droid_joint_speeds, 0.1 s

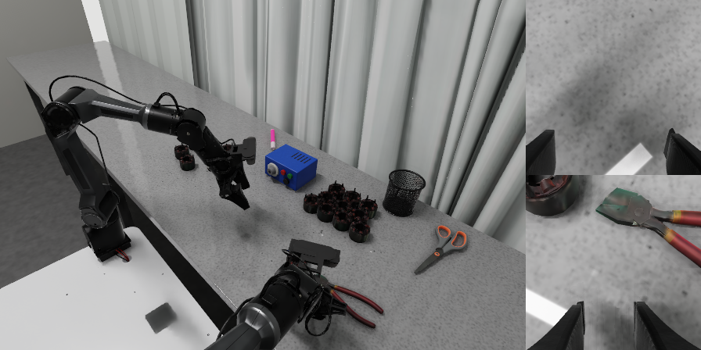R joints 12 51 -28 12 44 -26, 197 -236 38, 43 22 -88, 48 -88 1, 28. L joints -44 84 -67 1 46 -3, 273 46 99, 36 -33 -87, -68 -73 -1, 61. Camera -119 -447 626, 54 59 -60, 74 -68 1

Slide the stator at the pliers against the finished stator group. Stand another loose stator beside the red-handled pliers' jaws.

[0.31, 0.47, -0.15, 0.24, -0.29, -0.38, 0.72, 0.79, -0.40, 0.33, -0.21, 0.10, 0.44, 0.38]
